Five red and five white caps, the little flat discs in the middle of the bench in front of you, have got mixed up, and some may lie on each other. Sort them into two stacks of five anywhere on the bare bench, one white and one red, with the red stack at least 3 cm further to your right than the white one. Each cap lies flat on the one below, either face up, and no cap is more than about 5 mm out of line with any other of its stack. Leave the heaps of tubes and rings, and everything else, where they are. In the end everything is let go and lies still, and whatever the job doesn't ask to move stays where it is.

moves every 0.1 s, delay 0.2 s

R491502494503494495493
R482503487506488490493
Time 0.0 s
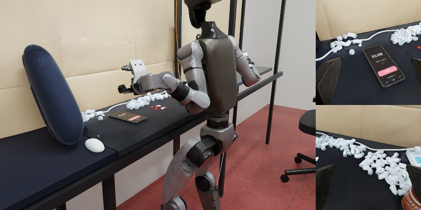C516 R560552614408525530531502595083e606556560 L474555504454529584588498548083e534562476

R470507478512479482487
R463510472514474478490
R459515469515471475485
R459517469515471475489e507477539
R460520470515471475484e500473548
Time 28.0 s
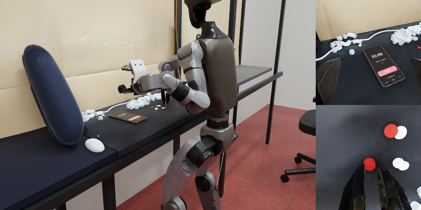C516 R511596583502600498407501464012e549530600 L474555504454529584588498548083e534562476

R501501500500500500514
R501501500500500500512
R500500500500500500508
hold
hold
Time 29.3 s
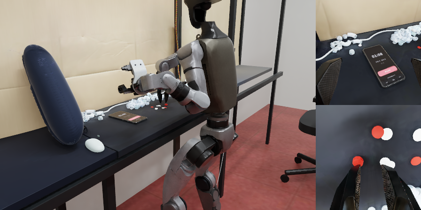C516 R506594580502600499410501457023e545530597 L474555504454529584588498548083e534562476

R467503490500488500500
R480504497500494500500
R491504506
R498502507
R499501502
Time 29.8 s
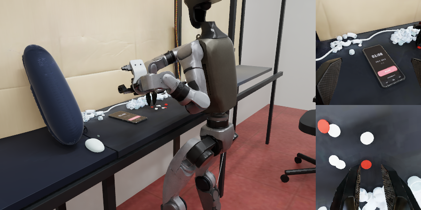C516 R493595573502600498419501441023e533531585 L474555504454529584588498548083e534562476

hold
hold
hold
R502504501
R503508501
R502509501
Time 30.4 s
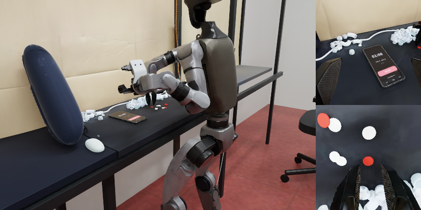C516 R493595574502600498419501441023e533531585 L474555504454529584588498548083e534562476

R501508501
R500505500501500501485
R500503501501500500485
R500502500500500500491
R501503499
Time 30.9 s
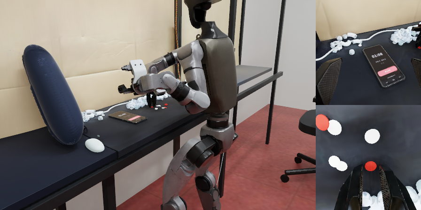C516 R494598575502600499419501441014e533533584 L474555504454529584588498548083e534562476

R502503499
R501503500
R501496499499500500506
R501489500
R512486504500495500500
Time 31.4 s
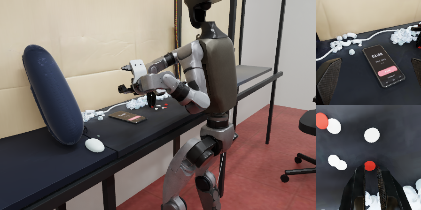C516 R494598575502600499419501441011e534532585 L474555504454529584588498548083e534562476

R520484507499491500500
R530489510499486500500
R533493509499482501500
R534499511500483501500
R532505507499483500500
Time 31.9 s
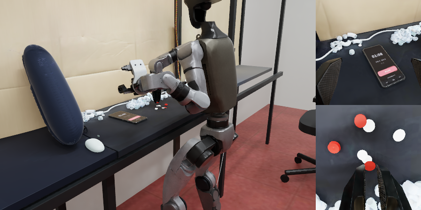C516 R501593580503600499425501434011e540529593 L474555504454529584588498548083e534562476

R519507502499489500500
R508506500500494500500
R502503498
R501501498
Re502505500
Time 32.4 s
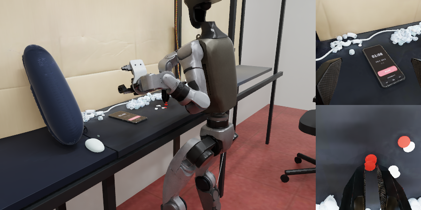C516 R511595583502600500436501423011e547527599 L474555504454529584588498548083e534562476

Re502505500
hold
R498498500
hold
hold
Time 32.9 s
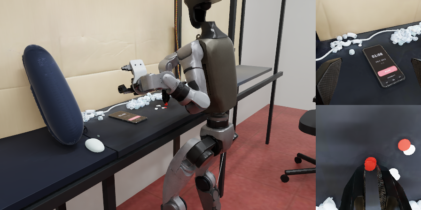C516 R511595583502600500437501422012e548528599 L474555504454529584588498548083e534562476

hold
hold
hold
hold
R500502500
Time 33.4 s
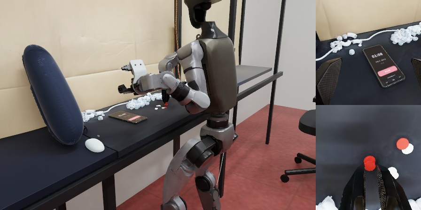C516 R511595583502600499437501422012e547528599 L474555504454529584588498548083e534562476

R500504500
R500504500
R500503499
R501502499
R501502498
R501502498499500499514
R501502499499500499513
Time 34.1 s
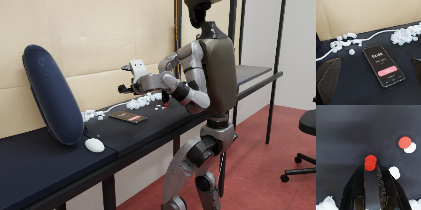C516 R511595583502600500437501422012e547529599 L474555504454529584588498548083e534562476

R501501499499500499508
hold
hold
hold
R500497500
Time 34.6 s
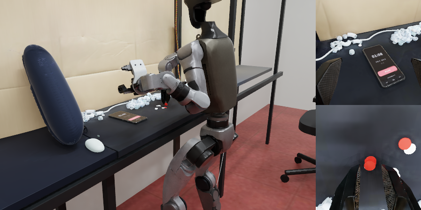C516 R511595583502600499437501422023e547529599 L474555504454529584588498548083e534562476

R500493500
R499491493500488501500
R497490487500475501500
R496493480501463501500
R498497477501458500500
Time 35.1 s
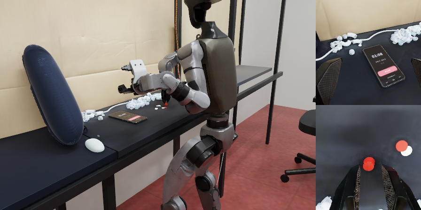C516 R511594581503600499443501418023e546528598 L474555504454529584588498548083e534562476

R499501482502460500500
R499504484501462500500
R499505493502477500500e492506492
R499505501502490501500e498507497
R497502502
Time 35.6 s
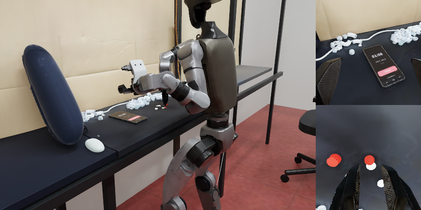C516 R510594571503600499496499400023e540527594 L474555504454529584588498548083e534562476

R497500502
R498499502
R498499501
hold
R499499501
